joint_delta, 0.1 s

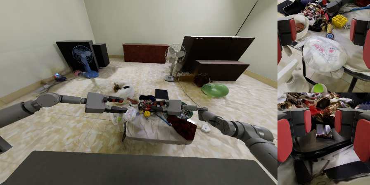R joints 161 -71 -91 16 81 77 -122, 749 -148 31, 38 85 -37, 91 -41 0, 57. L joints -121 -36 137 -114 -85 39 31, 615 155 173, 37 -79 -50, -92 -40 -4, 106. Torso joints 21. Base. Camera 133 3 703, 79 2 -62, 3 -100 1

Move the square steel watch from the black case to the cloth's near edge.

R520498484517503505502499 L492502498497499505493500 T490 B500500500
